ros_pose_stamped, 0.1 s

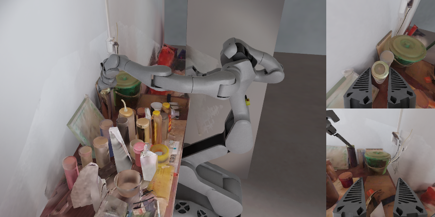R 350 -317 179, 92 -17 -36, -16 -98 7, 119. L 722 -85 240, 34 -54 -77, -84 -54 1, 63. Camera 124 1501 1234, 12 -82 -56, -99 -15 0
right_pose: {position: {x: 0.3497, y: -0.3169, z: 0.1793}, orientation: {x: 0.824, y: -0.048, z: 0.559, w: 0.073}}
right_gripper: {position: 0.1187}
left_pose: {position: {x: 0.7218, y: -0.0852, z: 0.2396}, orientation: {x: 0.826, y: -0.448, z: 0.297, w: 0.167}}
left_gripper: {position: 0.0631}

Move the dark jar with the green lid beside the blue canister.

right_pose: {position: {x: 0.3498, y: -0.3167, z: 0.1794}, orientation: {x: 0.824, y: -0.048, z: 0.559, w: 0.072}}
right_gripper: {position: 0.1186}
left_pose: {position: {x: 0.7267, y: -0.0860, z: 0.2327}, orientation: {x: 0.825, y: -0.449, z: 0.299, w: 0.167}}
left_gripper: {position: 0.0583}
